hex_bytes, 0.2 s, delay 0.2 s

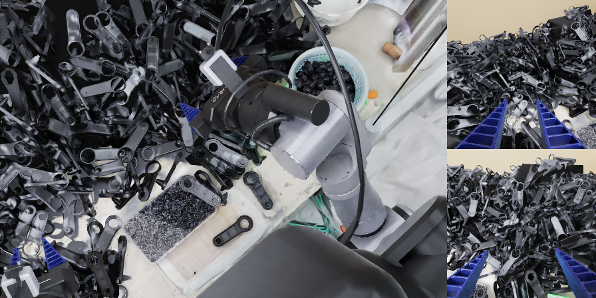R -37 888 367, -63 57 53, 64 0 76, 103. L -326 916 81, -40 36 84, 91 9 39, 45. Camera 1121, 0 96 27, 100 0 0

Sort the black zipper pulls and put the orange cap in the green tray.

80080080080080080000074FA6D82762F6C89AFA8F
